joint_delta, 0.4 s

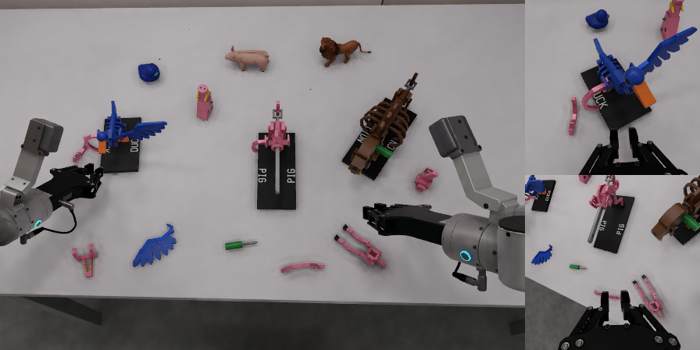R joints 44 72 -45 -129 132 42 -41, 382 -166 205, 47 49 -73, 32 -87 -38, 15. L joints -4 62 16 -93 -57 32 -10, 529 304 56, 69 -34 -65, -40 -91 5, 14. Camera 156 -5 848, 41 0 -91, -3 -100 -1

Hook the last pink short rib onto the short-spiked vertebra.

R500500500500500500500499 L322522609679633526283499
